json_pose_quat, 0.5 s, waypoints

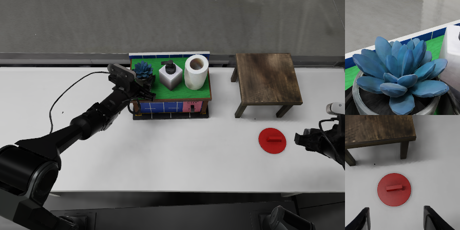R 202 -358 283, 59 -10 -80, -17 -99 0, 45. L 452 89 186, 82 -46 -33, -49 -87 0, 59. Camera 3 5 849, 42 -1 -91, -2 -100 0
{"right": {"position": [0.202, -0.358, 0.283], "rotation": [0.028, 0.945, -0.079, 0.316], "gripper": 0.045}, "left": {"position": [0.452, 0.089, 0.186], "rotation": [0.147, 0.790, -0.207, 0.558], "gripper": 0.059}}

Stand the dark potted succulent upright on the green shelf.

{"right": {"rotation": [0.029, 0.945, -0.078, 0.315]}, "left": {"position": [0.450, 0.090, 0.168], "rotation": [0.146, 0.792, -0.207, 0.555], "gripper": 0.018}}
